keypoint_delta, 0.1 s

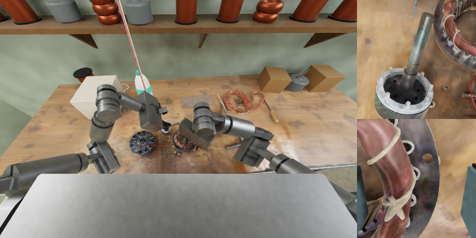R 72 566 241, 0 100 0, 79 0 -61, 51. L -66 459 328, 51 82 26, 24 15 -96, 62. Base. Head 0 54. Camera 633, -1 82 58, 100 1 0

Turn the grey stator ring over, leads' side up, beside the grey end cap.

R500511500503500498496500504 L500500500499499504501501496 B500500500
